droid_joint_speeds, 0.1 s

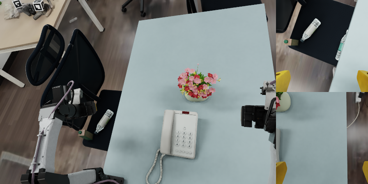R joints -12 76 98 -84 -6 -10, 269 -345 319, 47 2 -88, 1 -100 -2, 94. L joints 12 76 77 -66 -6 -2, 292 395 230, 39 20 -90, 30 -95 -8, 81. Camera 3 -203 974, 43 37 -82, 18 -93 -33

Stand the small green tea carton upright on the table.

[0.00, 0.00, 0.00, 0.00, 0.00, 0.00, 0.00, 0.00, 0.10, -0.45, 0.50, -0.39, -0.47, 0.14]
